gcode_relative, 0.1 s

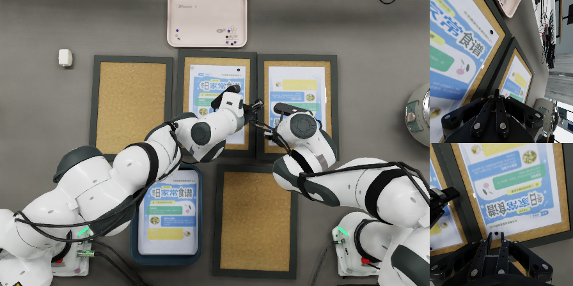R 329 -234 54, -1 0 -100, -27 -96 0, 26. L 456 -170 53, 38 -59 -71, 39 -60 70, 0. Camera 209 -1 1267, 9 0 -100, 0 -100 0

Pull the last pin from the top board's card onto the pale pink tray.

T1 G91 G1 X0.0 Y0.0 Z-1.3 A0.0 B0.0 C0.0 S25.6
T2 G91 G1 X-0.1 Y0.2 Z-1.2 A0.0 B0.0 C0.0 S0.0
